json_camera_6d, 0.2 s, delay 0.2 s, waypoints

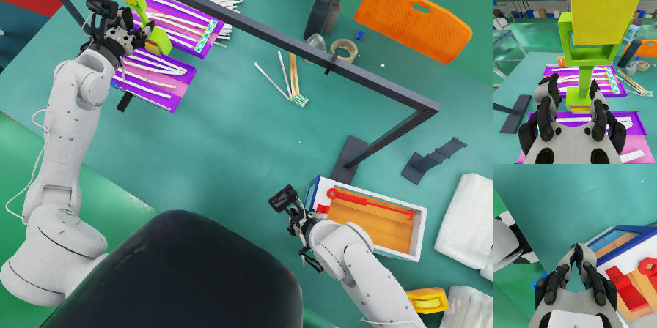R 133 146 804, -26 -11 96, 79 -59 14, 0. L -287 -394 780, 42 -81 40, 90 42 -11, 54. Camera 982, 0 -24 -97
{"right": {"position": [0.133, 0.146, 0.804], "rotation": [-0.554, -0.797, -0.239, 0.792, -0.594, 0.144], "gripper": 0.000}, "left": {"position": [-0.287, -0.394, 0.780], "rotation": [0.081, -0.405, -0.911, 0.902, 0.419, -0.106], "gripper": 0.054}}

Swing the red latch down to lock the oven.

{"right": {"position": [0.145, 0.138, 0.760], "rotation": [-0.542, -0.810, -0.224, 0.803, -0.578, 0.149], "gripper": 0.000}, "left": {"position": [-0.306, -0.361, 0.764], "rotation": [0.081, -0.407, -0.910, 0.901, 0.420, -0.108], "gripper": 0.055}}
